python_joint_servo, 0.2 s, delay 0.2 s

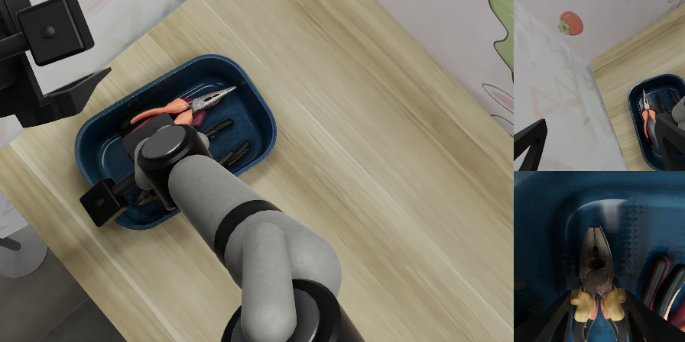R joints -85 -17 -112 -78 3 3 -45, 276 172 35, 0 1 -100, 10 100 1, 43. L joints -139 107 -118 -141 76 47 9, 279 255 371, 79 2 -61, -30 -85 -43, 89. Camera 218 -56 1017, 14 16 -98, 75 -66 0
right.servo_j([-1.478, -0.293, -1.954, -1.368, 0.058, 0.059, -0.784])
right.gripper.move(0.043)
left.servo_j([-2.433, 1.873, -2.062, -2.465, 1.318, 0.823, 0.165])
left.gripper.move(0.089)

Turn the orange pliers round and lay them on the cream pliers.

right.servo_j([-1.478, -0.293, -1.955, -1.368, 0.056, 0.064, -0.779])
right.gripper.move(0.058)
